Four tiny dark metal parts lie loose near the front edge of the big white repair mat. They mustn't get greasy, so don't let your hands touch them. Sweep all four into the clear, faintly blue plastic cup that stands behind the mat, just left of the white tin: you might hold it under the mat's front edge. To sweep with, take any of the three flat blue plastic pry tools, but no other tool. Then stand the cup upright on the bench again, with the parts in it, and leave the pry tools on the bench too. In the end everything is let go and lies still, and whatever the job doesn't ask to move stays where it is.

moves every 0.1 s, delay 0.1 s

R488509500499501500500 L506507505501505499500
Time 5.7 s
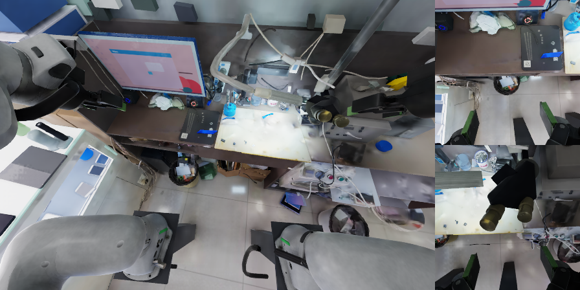C562 R597582321504589546600501490087e570539173 L415585334504588547600499493087e421538184

R475517500499503500500 L512514509502510498500
R467522500499504500500 L516520512502512496500
R480513500 L510513509501508498500
R481513500500502500500 L509510508502508498494
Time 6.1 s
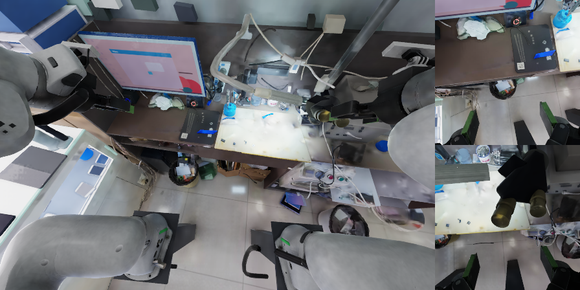C562 R588589320506589545599500487087e569540172 L419590337512587547598497481087e416537187

R475516500499503500500 L511513509502510498494
R467522500499503500500 L515519512502512496500
R480513500 L510513509501508498500
R481512500500502501500 L509510509502508498500
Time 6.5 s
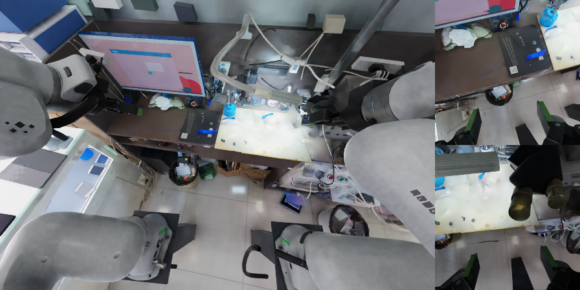C562 R578596320507590543599500483087e569540172 L423596341521586547594495468081e409533191

R476516500499503500500 L511512508502510498500
R467523501499503499500 L516519512502512497500
R479515502 L511513510501508498500
R482515503500502501500 L509511509502508498494
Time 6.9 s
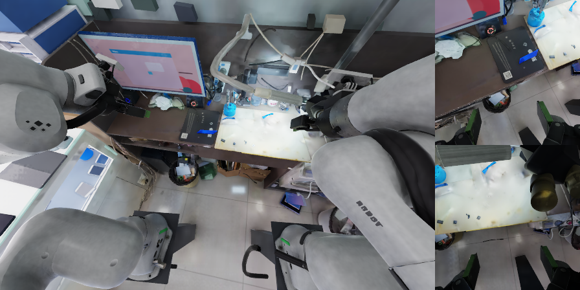C562 R569603320509590542598500480087e569539173 L428601344529584546589493455081e403530197

R478518503500503501500 L510512508502510498494
R470526504500503500500 L516518511502512496500
R480516503 L511513510501508498500
R484516505500501500500 L509511509502508498500
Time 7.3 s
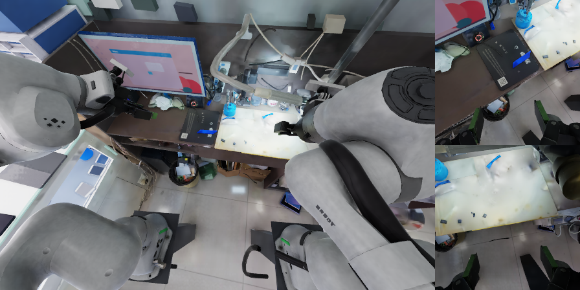C562 R560610321510591541597500476087e569535177 L433607348538582543582492443075e396527206

R481521507501502500500 L510512509502510498500
R474529509 L515518511502512496500
R483519506501502500500 L511512510501508498500
R486517507501502500500 L509511509502508498494
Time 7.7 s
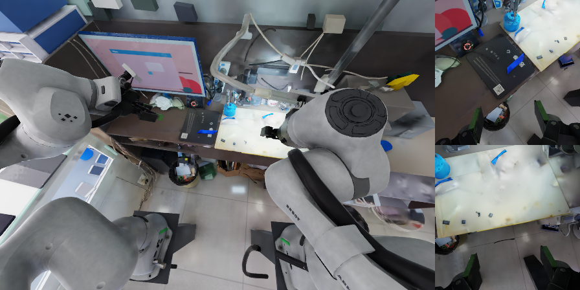C562 R552619323511590542597500474087e566529185 L437613351546580539573491432075e389525216

R484521509502502499500 L510513509502510498494
R479531512 L514518512502512497500
R487520509 L511511511501508498500
R489518511502501499500 L509511509501507498500
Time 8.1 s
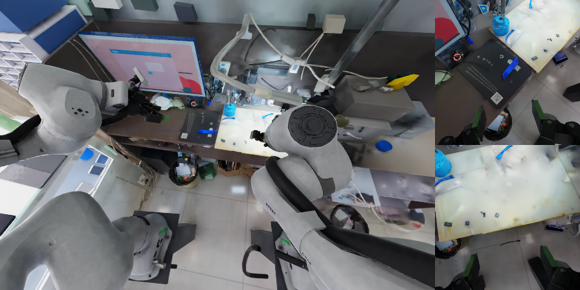C562 R545629326512590543596500472087e561523196 L442618355553577534562492422069e383524227

R487522512503502499500 L510514508502510498500
R483532514503502499500 L515519511502512497500
R490521512 L510511511502508498500
R490518513503500499500 L508511510502508498494
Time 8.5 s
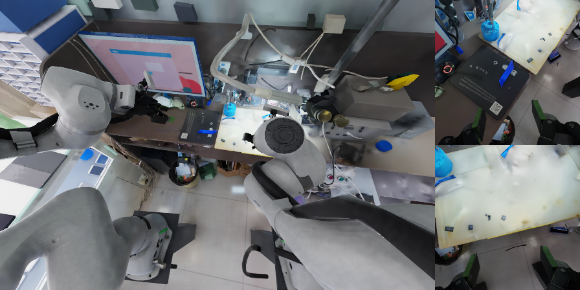C562 R540638331514588545595500470087e553519209 L446623358560575529551492414069e379525239

R489523515504501499500 L510514508502510498494
R486532519504501499500 L516518512501512497500
R491520515 L511511510501507498500
R493517517503500499500 L508511509501507498500
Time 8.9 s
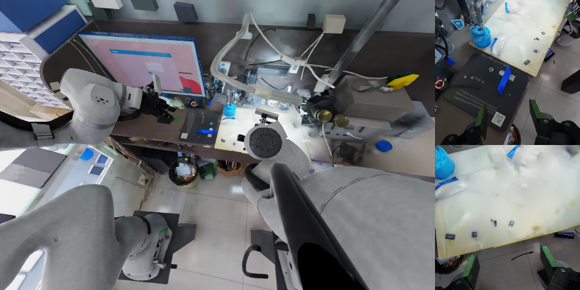C562 R536647337516586548595500469087e541520222 L451629362565572522539493408063e375527250

R494521520504501498500 L509515508502510498500
R496528528506501498500 L515518512502513497500
R496518520504500499500 L510511510501508498500
R498515519504500499500 L508511508501507498495
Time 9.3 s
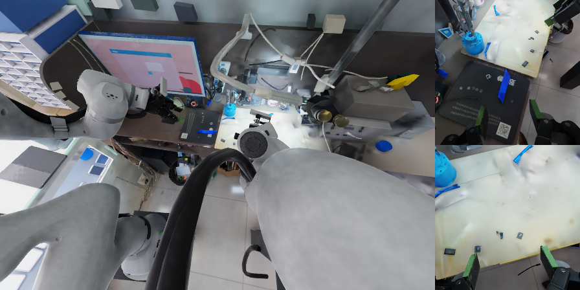C562 R535656345518583553595500468087e528526234 L455635365570570514525494403063e373531262

R501515525504500499500 L508514507502509498495
R505519535506500498500 L514518511502511497500
R502513523504500499500 L510512509501508498500
R501511520504500499500 L507511506501507499500
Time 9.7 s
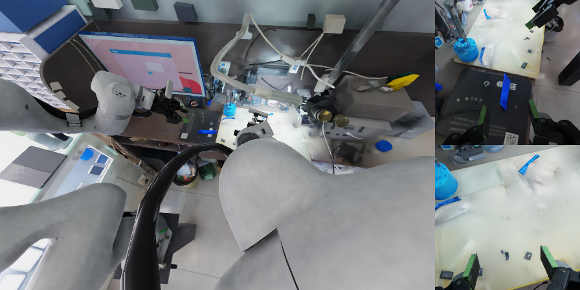C562 R536662357520578559595500468087e517537245 L460641369574567506512496401058e370537273

R504511525505500498500 L507514505501508499500e500511520
R510515536507500497500 L512518508501509498500
R505512525505500499500 L509513508501506499500
R503509522504500500500 L506512506501504499500
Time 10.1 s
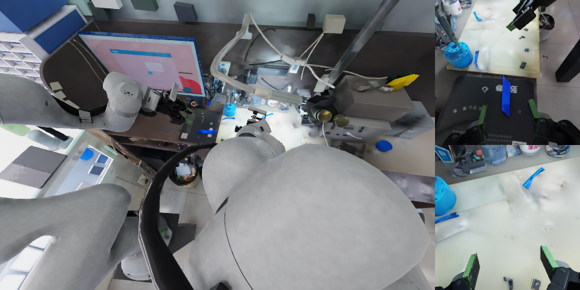C562 R539666366522574564595499468087e510547251 L463646371575566500502498400058e370542280

R505508526505500499500 L505514503501505499500
R509513536506500498500 L510519505501506498500
R505512524504500499500 L508513506500504499500
R505506523503500499500 L505511504500503500495
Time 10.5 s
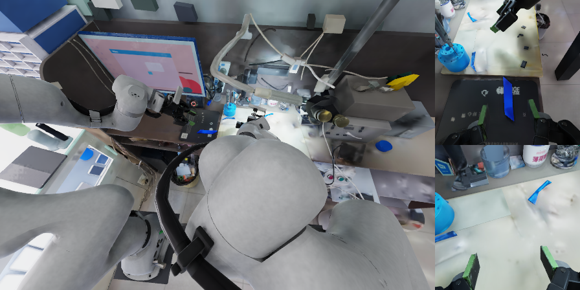C562 R541670377523569569595500468087e506558259 L466652372576565496496499400058e369547286

R507501527504500499500 L504513501501503500495
R511505537506500498500 L506519502
R507506526504499499500 L506514503
R506503523503500499500 L504512502
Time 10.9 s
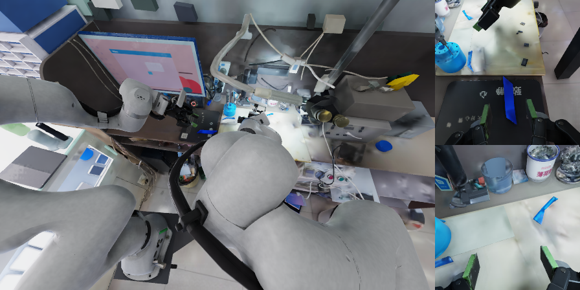C562 R545672388525564573595500468087e505566266 L468657373576564494493499400053e370551291

R507499527503500499500 L503513500
R510500535504500499500 L505518500500501500500
R508503526503500499500 L505514501
R505502519503500500500 L503510502
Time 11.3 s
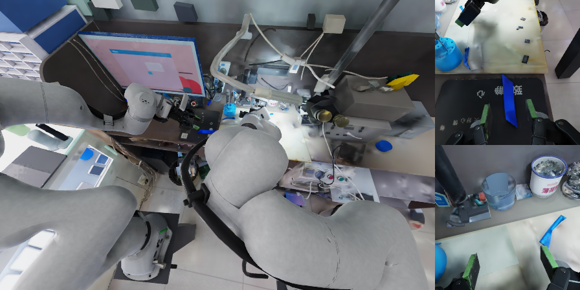C562 R549672399526560575595500468087e506573273 L470663373576564494492499400053e370555294

R503500516503500499500 L502508501
R505500518 L503509500
R505501516 L503508501
R503500512501500500500 L501506501
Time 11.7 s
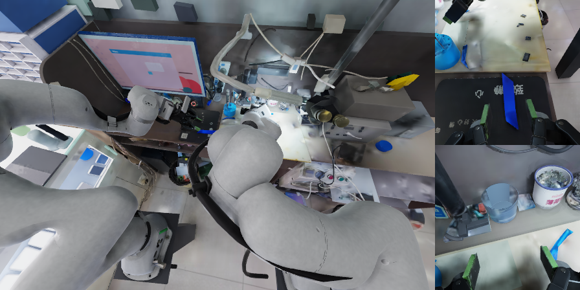C562 R551672406526558577595500468087e507578277 L471666373576564493492499400053e370557296

R502501508 L501505501
R502501507 L502504500
R502500508502500500500 L502504500
R502500508 L501504501
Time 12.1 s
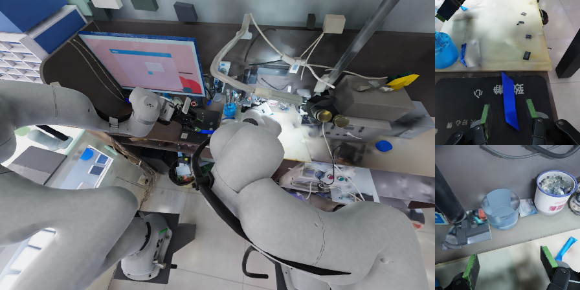C562 R552672409526557578595500468087e508579279 L471668373576564493492499400053e370558297

R501501508 L501505501
R500501505 L502504501
R501500503 L501502501
hold
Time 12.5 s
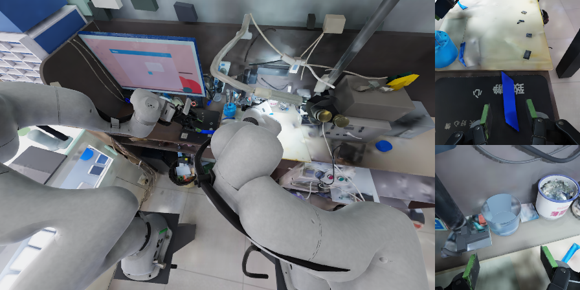C562 R552672412527556579595500468087e509581281 L472669373576564494492499400053e370559297

hold
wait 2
R502501512501499499500 L502509498500500500493
R504502524502499499500 L504518497500500500493
R507504532503500499500 L504520498500500500492
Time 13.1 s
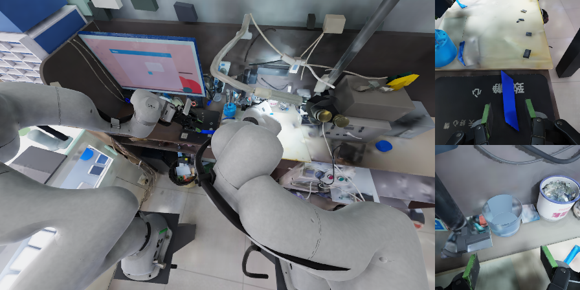C562 R553672414526555579595500468087e510582282 L472671372576564493492499400048e370560298

R507504529 L503514501
R502502515 L500505502
R503500513501500500500 L500504501
R504500513 L500505500
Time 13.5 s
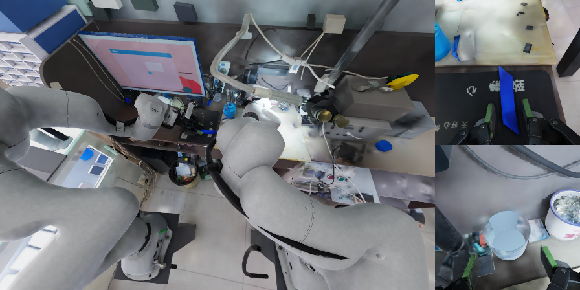C562 R555673424527553580595500468087e514587288 L473676372576564493492499400042e371563300

R506501517502500499500 L500505501
R504501511 L501503501
R502501507
R501499506
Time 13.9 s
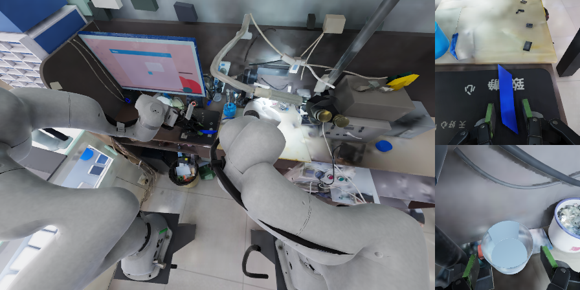C562 R557674428527551581595500469087e516589290 L473678372576564493492499400042e371564301

R503499509
R503500508
R503501507
R502501507501500500500
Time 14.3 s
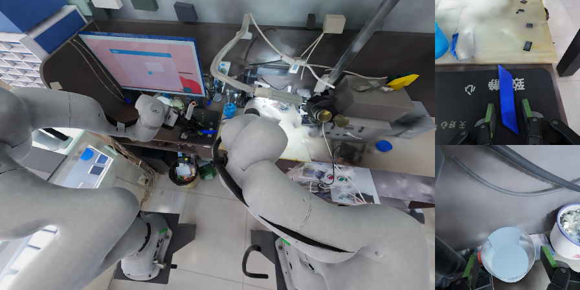C562 R558673431527551581595500468087e517590292 L473678372576564493492499400042e371564301

R501501506
R501501504
hold
hold
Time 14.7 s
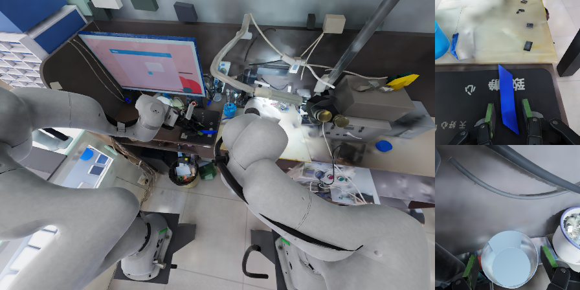C562 R558674433527551582595500469087e518591293 L473678372576564493492499400042e371564301

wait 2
L500501500
L500503500
L500504500
L500504500
L500504500
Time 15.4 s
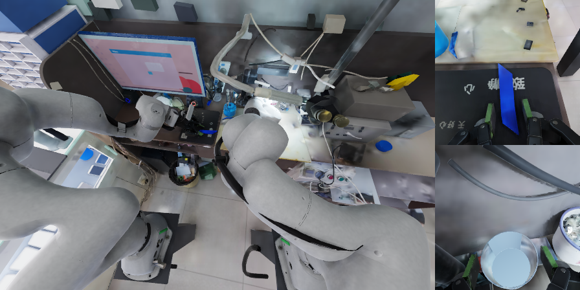C562 R558674433527551582595500468087e518591293 L473679372576564493492499400042e371565301

L499504500
L500504500
L500500500
hold
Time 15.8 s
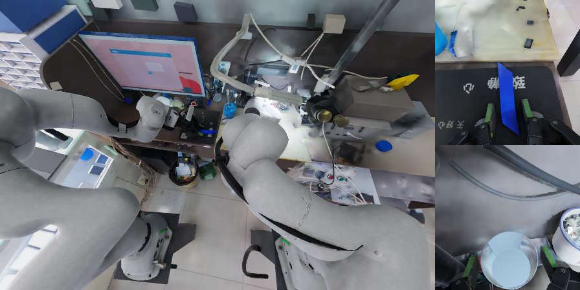C562 R558674433527551582595500468087e518591293 L473680372576564493492499400042e371566302

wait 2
R500500500500500500460 L500499500500500500460
R500500500500500500460 L500498500500500500460
R500500500500500500460 L500498499500500500462
R500500500500500500460 L500499499500500500471
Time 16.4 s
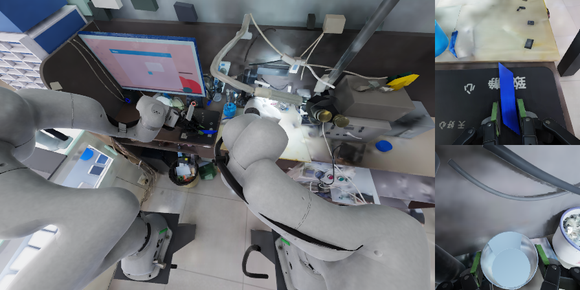C562 R558674433527551582595500468072e518591293 L473680373576564494492500400025e371566302

R500500500500500500460 L500499499500500500479
R500500500500500500460 L499499499500500500479
R500500500500500500460 L499499499500500500479
hold
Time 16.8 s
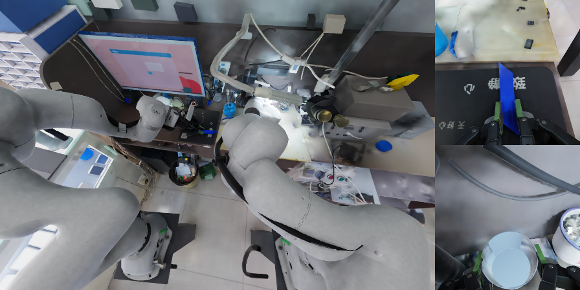C562 R558674433527551582595500468069e518591293 L473680372576564493492499400021e371565301

hold
hold
R499493493 L500493500
R497486487 L500488500
R495487473498500500490 L500485500
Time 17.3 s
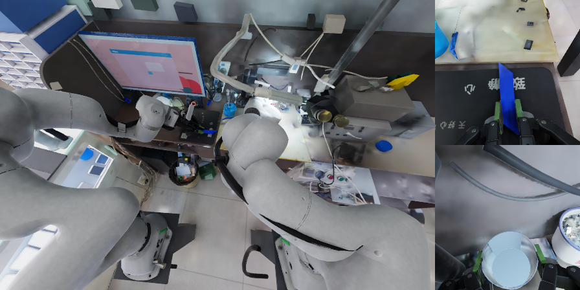C562 R558672432527550582595500468069e517590292 L473678372576564494492500400021e371565301

R493494464497500500490 L501488499
R494499466497500501490 L501491499
R493499468498500501490 L503493499
R491498468497500501490 L505493499500501500490
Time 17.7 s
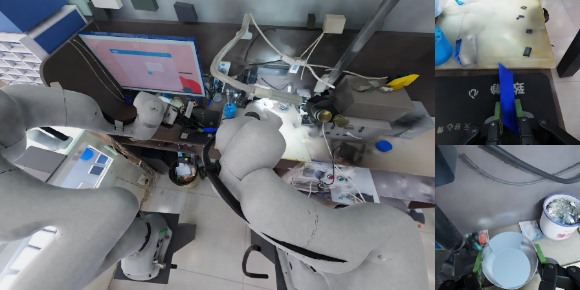C562 R555670420527553580595500468069e512583285 L473673372576564494492500400021e371561299

R490498464497500501490 L507494499
R488498463496500501490 L508497499
R488498465497500501490 L509500499499501500490
R487499465497499501490 L510501499500502500490
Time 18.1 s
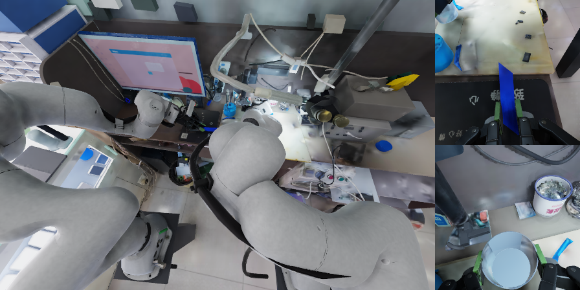C562 R551669406526557578595500468069e507576277 L476671372576564492490500400021e372560300

R492499476 L507501501
R492498476498500501490 L506502501
R490498473497500501490 L506503500500501500490
R485499463496500501490 L510504500
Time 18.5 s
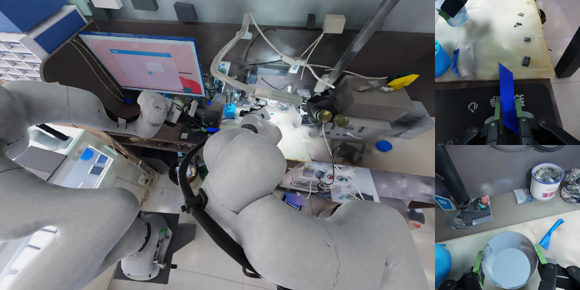C562 R547669396525559577595500469069e504571269 L479671371576564491489500401021e373560301

R491499474 L507503501
R491498479498501500490 L506503501500501501490
R487500476497500501490 L506503500
R481500465496500501490 L509504500
